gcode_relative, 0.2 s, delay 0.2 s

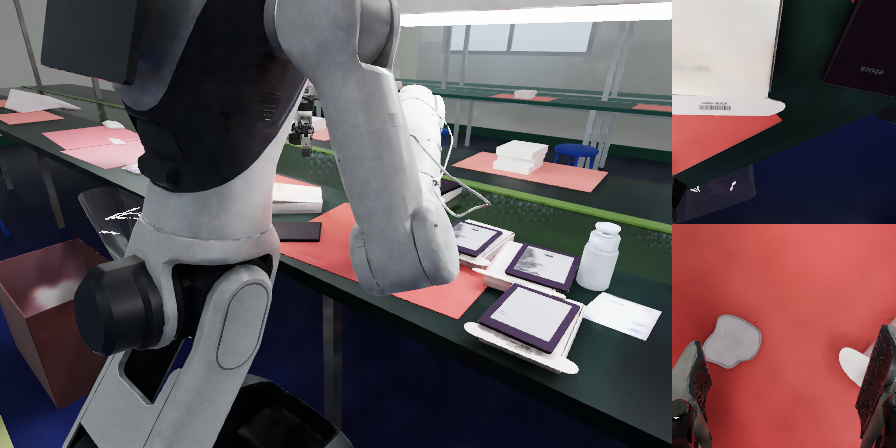R 345 -128 149, 50 39 -77, 61 -79 0, 85. L 358 192 185, -4 3 -100, -58 -81 0, 120. Camera -421 -605 460, 69 60 -40, 66 -76 0

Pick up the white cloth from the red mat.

T1 G91 G1 X-4.5 Y4.7 Z-7.9 A-0.8 B1.2 C1.2 S84.0
T2 G91 G1 X-8.1 Y-8.0 Z-10.7 A-0.1 B0.1 C-1.6 S120.2
